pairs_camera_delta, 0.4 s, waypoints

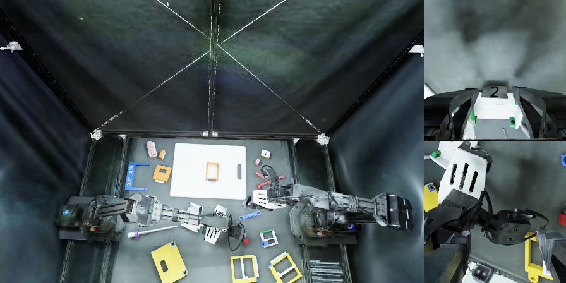R 146 248 1005, -54 36 76, 84 23 49, 46. L -19 366 1178, -26 32 91, -35 85 -39, 49. Camera 1254, 3 -42 -91

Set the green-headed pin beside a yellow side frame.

R: position x=+0 y=-3 z=+7 rotation rx=-0.7 ry=+1.1 rz=+1.3 | L: position x=-55 y=+9 z=-80 rotation rx=-0.5 ry=+3.6 rz=+5.3 grip=-12
